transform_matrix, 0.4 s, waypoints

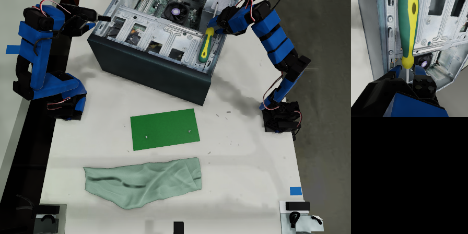R 184 -95 182, 37 44 -82, 16 83 53, 24. L 159 223 220, 65 -36 -67, -69 11 -72, 16. Camera -266 5 678, 34 -2 -94, 5 -100 4
right matrix: -0.915 0.164 0.369 0.184 0.329 0.833 0.444 -0.095 -0.234 0.528 -0.816 0.182; gripper: 0.024
left matrix: -0.333 -0.685 0.648 0.159 -0.926 0.109 -0.361 0.223 0.177 -0.720 -0.671 0.220; gripper: 0.016

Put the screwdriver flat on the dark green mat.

right matrix: -0.912 0.153 0.380 0.184 0.329 0.826 0.457 -0.094 -0.244 0.543 -0.804 0.189; gripper: 0.025
left matrix: -0.333 -0.686 0.647 0.159 -0.926 0.109 -0.360 0.223 0.176 -0.719 -0.672 0.219; gripper: 0.017
